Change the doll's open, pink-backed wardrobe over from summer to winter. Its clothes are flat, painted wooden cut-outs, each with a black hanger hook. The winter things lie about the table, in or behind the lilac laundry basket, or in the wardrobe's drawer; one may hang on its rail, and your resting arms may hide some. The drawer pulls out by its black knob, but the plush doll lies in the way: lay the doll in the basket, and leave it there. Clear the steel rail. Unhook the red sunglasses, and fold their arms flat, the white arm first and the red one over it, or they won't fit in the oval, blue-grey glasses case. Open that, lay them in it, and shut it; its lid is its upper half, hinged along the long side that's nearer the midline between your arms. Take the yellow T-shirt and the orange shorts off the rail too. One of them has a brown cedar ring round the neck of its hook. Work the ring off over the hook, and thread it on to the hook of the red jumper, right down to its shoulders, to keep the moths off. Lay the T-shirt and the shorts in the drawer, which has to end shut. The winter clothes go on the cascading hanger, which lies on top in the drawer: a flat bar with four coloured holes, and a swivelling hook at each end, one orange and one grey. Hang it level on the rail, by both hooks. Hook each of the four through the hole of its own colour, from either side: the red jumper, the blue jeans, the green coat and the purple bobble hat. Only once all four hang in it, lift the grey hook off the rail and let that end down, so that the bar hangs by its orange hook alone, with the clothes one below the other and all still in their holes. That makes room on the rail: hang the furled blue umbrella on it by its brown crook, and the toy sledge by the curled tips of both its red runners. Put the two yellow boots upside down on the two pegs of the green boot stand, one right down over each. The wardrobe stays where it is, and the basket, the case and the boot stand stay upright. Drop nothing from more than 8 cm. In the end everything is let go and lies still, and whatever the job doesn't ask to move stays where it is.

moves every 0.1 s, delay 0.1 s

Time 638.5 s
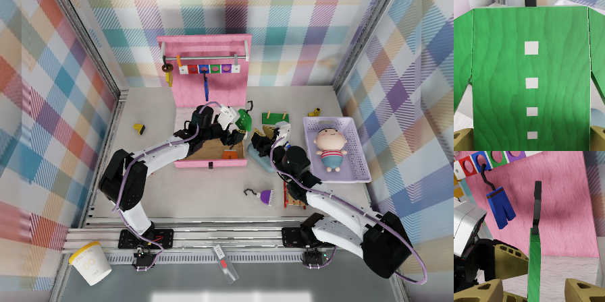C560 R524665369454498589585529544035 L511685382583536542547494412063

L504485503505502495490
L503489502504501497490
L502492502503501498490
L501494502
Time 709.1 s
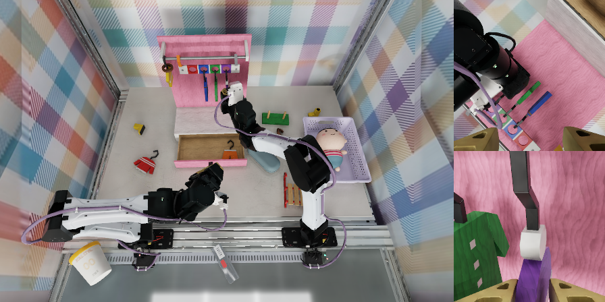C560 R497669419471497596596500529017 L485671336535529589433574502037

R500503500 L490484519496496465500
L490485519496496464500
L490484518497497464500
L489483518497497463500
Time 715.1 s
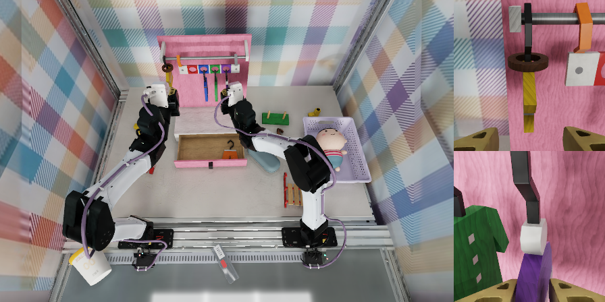C560 R497670419471498596596499529017 L445648398500497600600500500037

L501506500497500501500
L501506500
L501506500497500501500
L501506500497500501500
L501506500497500501500
L501506500
L501505500
L501504500
L500502500
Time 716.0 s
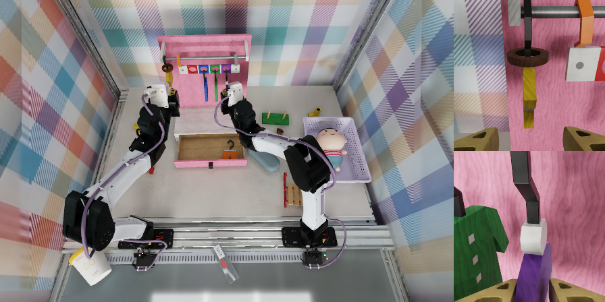C560 R497670419471498596596499529017 L445650398500500600600500500037

R502500495
R503500489500499500500
R509501476498498499500
R514498465498497499500
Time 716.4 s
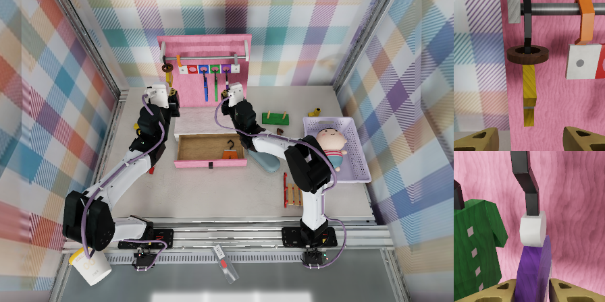C560 R498672417471500596596499529017 L445650398500500600600500500037

R513494464499497499500
R517490467499495500500
R522493470498492499500
R528498471496491498500
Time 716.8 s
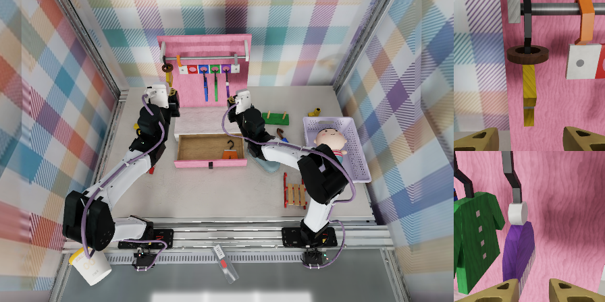C560 R504668405468501595595498532017 L445650398500500600600500500037

R523500479497492498500
R525500481496492498500
R525504478495490497500
R530506474494489496500
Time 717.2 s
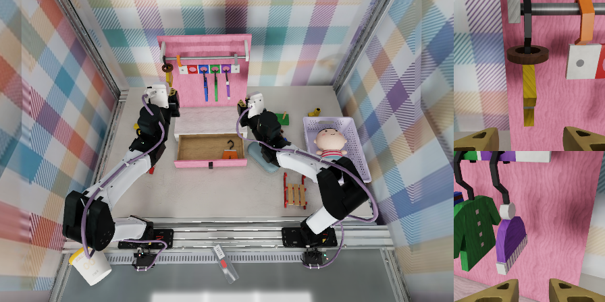C560 R513665400463502593593498537017 L445650398500500600600500500037

R523504479495490497500
R521503478495490497500
R521507476494488496500
R528510473493488495500
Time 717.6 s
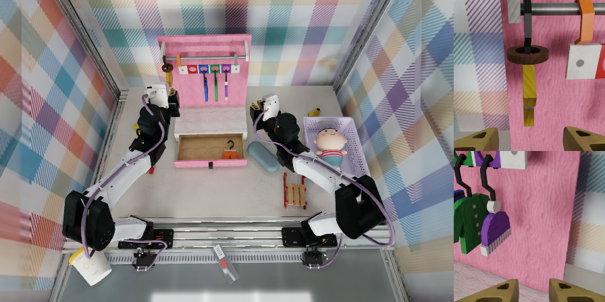C560 R523662393457504590590499543017 L445650398500500600600500500037

R521508478494490496500
R519508476494489495500
R520511475493487495500
R527513473492487494500
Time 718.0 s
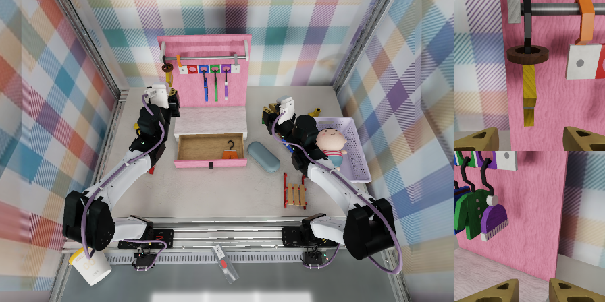C560 R534659386451507587587499549017 L445650398500500600600500500037

R520511476493488495500
R513513477494488495500
R508515479493488496500
R510514482494490496500
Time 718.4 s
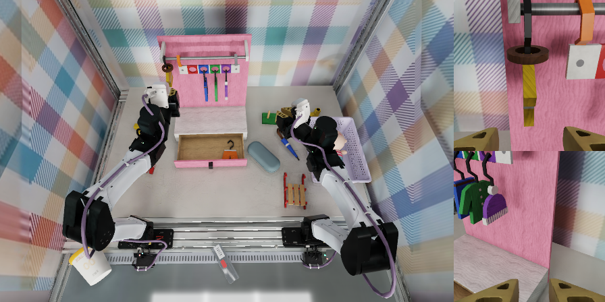C560 R543658380446511583584499555017 L445650398500500600600500500037

R509512483495491497500
R506510486496491497500
R504508488496492497500
R503507490497493497500
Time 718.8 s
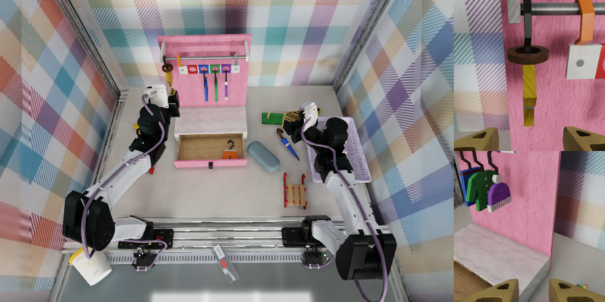C560 R547659376442514580581500559017 L445650398500500600600500500037

R503504490498494498500
R504499491499494498500
R504498491500495498500
R502498493500495498500
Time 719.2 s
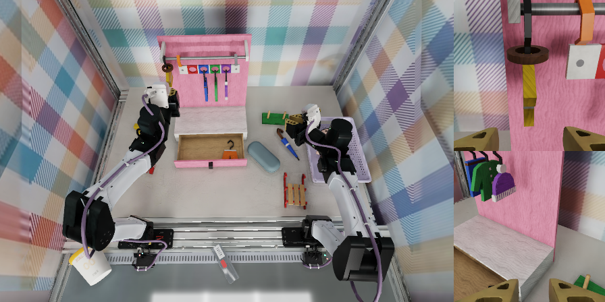C560 R549661374440517578579501561017 L445650398500500600600500500037

R500496495501496498500
R499495497501496499500
R499494498502497499500
R499494498502497499500
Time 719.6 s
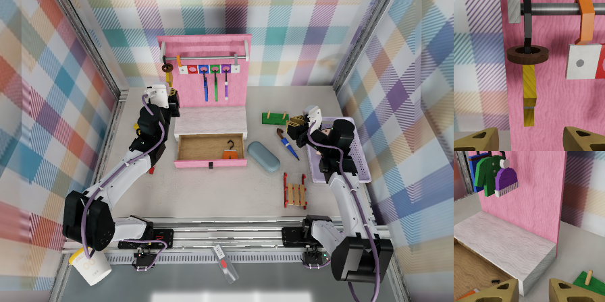C560 R549661373439518577578502562017 L445650398500500600600500500037

R499494499502498499500
R499494499502498498500
R500494499502498498500
R500494499502498498500
R500493499502498499500
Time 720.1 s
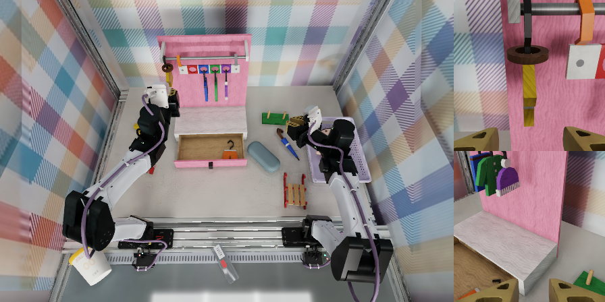C560 R549662373438518577578502562017 L445650398500500600600500500037

R500493499502498499500
R500493499502498499500
R500493499502498499500
R499493499502498499500
R500493499502498499500
R499494500
R500496500
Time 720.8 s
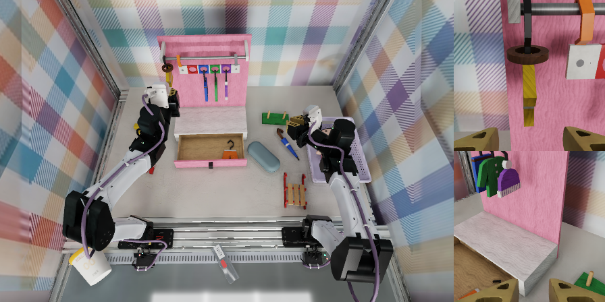C560 R549661373438518576578501563017 L445650398500500600600500500037

R500496500
R500496500
R500496500
R500497500
R500497500
R499498500
hold
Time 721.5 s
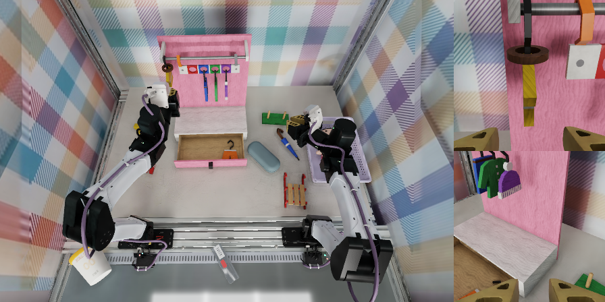C560 R549660373438517576577501563017 L445650398500500600600500500037

hold
L500500511500499500500
L500499519499498500500
L500498523
L497497520500497500500
L495496516
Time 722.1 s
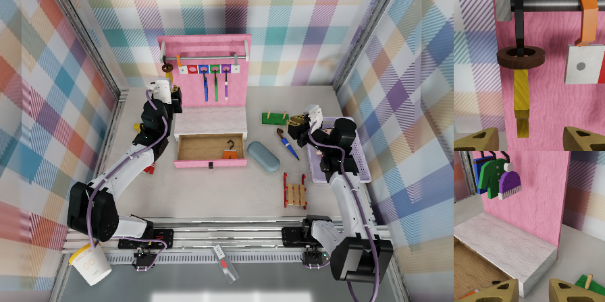C560 R549660373437517576577500564017 L446651403500502600600501500037

L495496514
L495497513
L495497511500498499500
L496497510
